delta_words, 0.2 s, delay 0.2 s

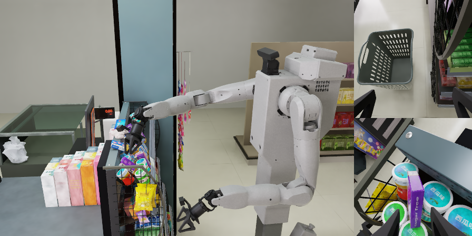R -238 687 1394, -27 69 -67, -66 38 65, 36. L 13 1007 1245, -77 62 -16, -9 14 99, 89. Base. Camera 846, 0 34 94, 100 0 0

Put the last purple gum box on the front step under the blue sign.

R left 11 down 22 near 5 ccw 1 tipright 3 open 1 L right 0 tipaway 0 B500500500
